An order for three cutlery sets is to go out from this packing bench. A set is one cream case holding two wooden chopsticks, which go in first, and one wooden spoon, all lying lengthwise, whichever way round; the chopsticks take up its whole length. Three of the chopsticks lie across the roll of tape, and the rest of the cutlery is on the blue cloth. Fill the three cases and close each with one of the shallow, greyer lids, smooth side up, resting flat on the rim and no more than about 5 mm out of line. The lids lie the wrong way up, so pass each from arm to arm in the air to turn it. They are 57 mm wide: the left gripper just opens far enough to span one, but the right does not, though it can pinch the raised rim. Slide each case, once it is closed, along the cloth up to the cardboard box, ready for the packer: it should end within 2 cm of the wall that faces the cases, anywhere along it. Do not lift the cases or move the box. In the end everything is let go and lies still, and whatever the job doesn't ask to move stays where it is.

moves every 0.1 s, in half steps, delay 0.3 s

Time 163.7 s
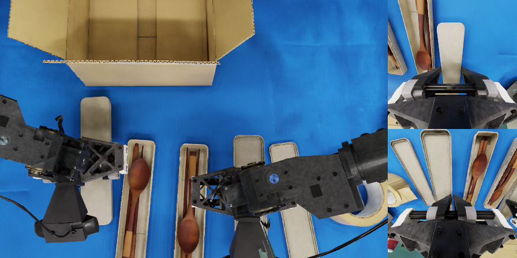C578 R522657255499600497400499503002 L454665266501600501400501491055

L489508525
L486510518
L486510513
L485510508
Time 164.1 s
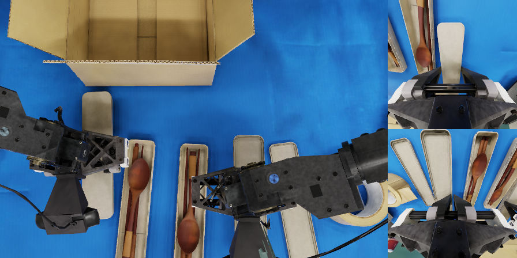C578 R522657255499600497400499503002 L454665268502600501400502491055

L487508509
L485506508
L500500500500500500490
L500500500
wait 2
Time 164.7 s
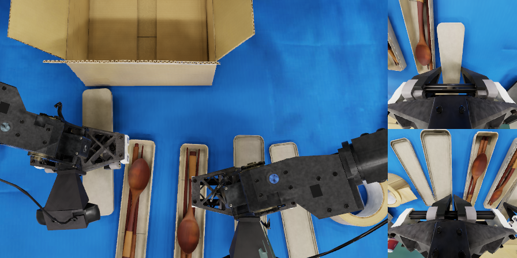C578 R522657255499600497400499503002 L454665269502600501400502491055

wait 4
L496500500500502502490
L496500502500506502490
L494500501500508502490
L492502501502506504490
L492502501502506504490
L492500501502508504490
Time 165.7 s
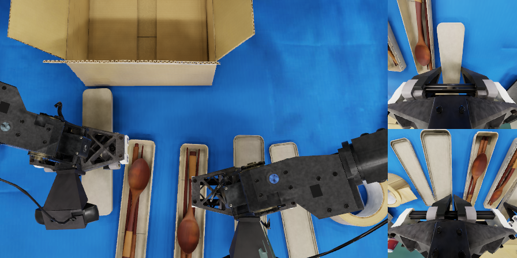C578 R522657255499600497400499503002 L454665269501600501400501494055

L492502501500506504490
L494502501
L496502502
L496502500
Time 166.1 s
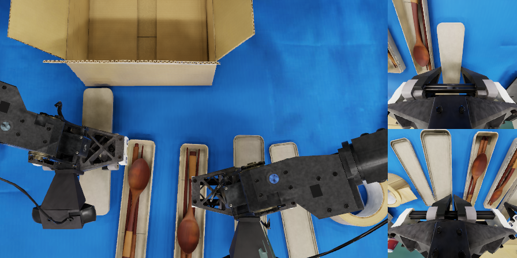C578 R522657255499600497400499503002 L453665270499600502400499497055

L496502500
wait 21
R500470502497508510499 L500500500500500500514
R502440504494516517499 L502500500500502498507
R502428502494518521499 L500500500500500500505
